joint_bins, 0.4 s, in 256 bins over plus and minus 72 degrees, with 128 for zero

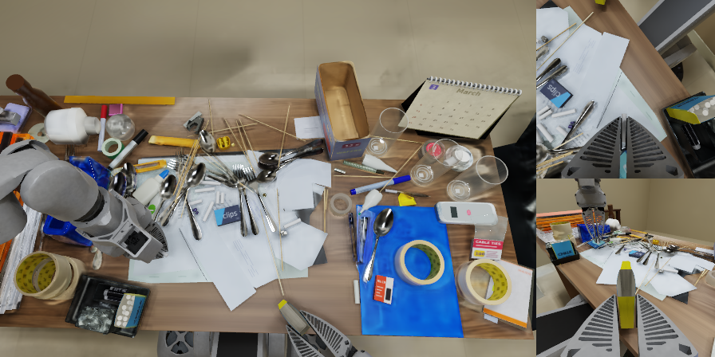R joints -135 -46 11 -131 28 -14 23, 373 -130 65, 61 63 -48, 71 -70 -2, 30. L joints -11 41 119 -81 -21 -3 -66, 510 163 71, -12 -17 -98, -83 56 1, 7. Camera 404 -78 812, 34 2 -94, 3 -100 -1

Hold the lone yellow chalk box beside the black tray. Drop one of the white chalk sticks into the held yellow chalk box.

153 127 98 122 122 113 121 60 116 138 130 105 125 141 126 6
